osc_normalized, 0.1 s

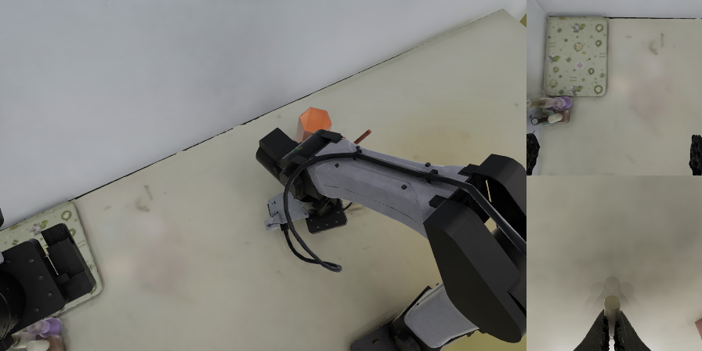R 254 -220 22, -5 -31 -95, 96 -26 4, 6. L 278 184 307, 49 2 -87, 1 -100 -1, 94. Camera 104 -2 700, 37 -19 -91, -46 -89 0

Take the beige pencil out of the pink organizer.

[0.000, 0.000, 0.000, 0.000, 0.000, 0.000, 0.44, 0.000, 0.000, 0.000, 0.000, 0.000, 0.000, -1.00]
